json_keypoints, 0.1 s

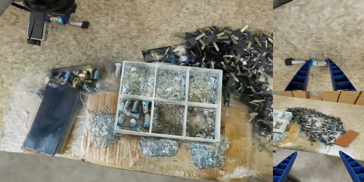R 242 -412 188, 75 31 -59, 40 -91 3, 102. L 495 366 15, 0 0 -100, -22 98 0, 40. Camera 146 59 875, 27 5 -96, 34 -94 5
{"right": {"points": [152.8, -449.1, 258.1, 217.6, -355.8, 185.8, 267.1, -467.5, 189.4]}, "left": {"points": [494.6, 366.2, 134.7, 488.2, 395.1, 14.6, 501.3, 336.5, 14.8]}}

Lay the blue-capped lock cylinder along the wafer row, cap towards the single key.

{"left": {"points": [494.3, 367.6, 138.9, 488.2, 396.0, 18.8, 501.2, 338.1, 19.1]}}
